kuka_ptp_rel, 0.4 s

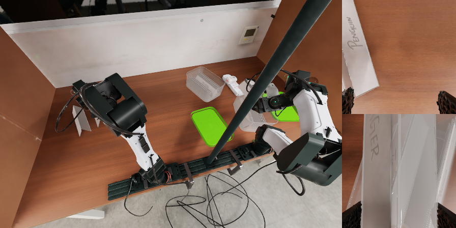R joints -40 37 36 -63 -17 -31, 155 -311 141, 51 -4 -86, -7 -100 1, 61. L joints 33 101 67 -31 16 31, 367 427 93, 49 -3 -87, -4 -100 1, 76. Camera -168 234 667, 59 -16 -79, -26 -96 0

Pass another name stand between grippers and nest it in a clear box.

R: PTP_REL {A1 -10.74, A2 -0.85, A3 -0.50, A4 -0.67, A5 -1.62, A6 -2.41}
R: GRIP(56.8)
L: PTP_REL {A1 1.79, A2 3.20, A3 2.58, A4 1.70, A5 -2.41, A6 -5.08}
L: GRIP(75.8)
